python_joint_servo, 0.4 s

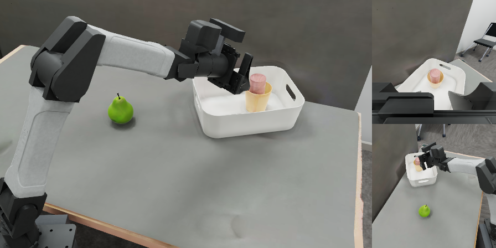R joints -51 121 90 8 0 0, 472 376 134, 72 57 -39, 62 -78 1, 74. Camera 313 -457 688, 3 77 -64, 100 -3 0
arm.servo_j([-0.896, 2.109, 1.572, 0.135, 0.003, -0.006])
arm.gripper.move(0.074)

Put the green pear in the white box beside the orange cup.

arm.servo_j([-0.791, 1.689, 1.149, 0.017, 0.006, -0.003])
